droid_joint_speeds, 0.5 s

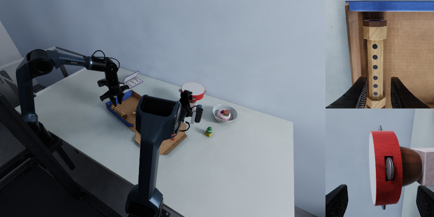R joints 13 113 -46 10 -53 86, 492 -210 143, 98 11 -16, -16 -1 -99, 71. L joints -27 114 -83 0 65 -101, 348 146 74, -3 3 -100, 97 -24 -4, 25. Camera -109 -429 657, 63 39 -67, 52 -85 0

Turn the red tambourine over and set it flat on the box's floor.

[0.01, 0.00, 0.00, 0.01, 0.00, 0.00, 0.27, 0.00, 0.00, 0.00, 0.00, 0.00, 0.00, 0.75]
